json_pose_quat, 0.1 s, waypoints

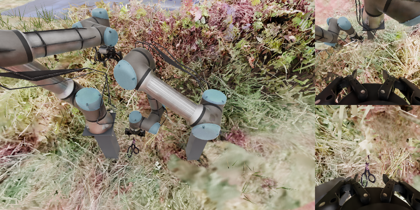R 75 133 402, 15 9 -98, -8 -99 -11, 83. L 311 254 860, 1 0 -100, 9 100 0, 87. Camera -554 -6 1437, 68 -3 -74, -2 -100 1
{"right": {"position": [0.075, 0.133, 0.402], "rotation": [0.050, -0.995, 0.043, -0.073], "gripper": 0.083}, "left": {"position": [0.311, 0.254, 0.860], "rotation": [0.003, 0.045, 0.999, -0.001], "gripper": 0.087}}

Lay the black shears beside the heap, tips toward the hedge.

{"right": {"position": [0.075, 0.128, 0.420], "rotation": [0.052, -0.995, 0.043, -0.071], "gripper": 0.087}, "left": {"position": [0.311, 0.255, 0.860]}}
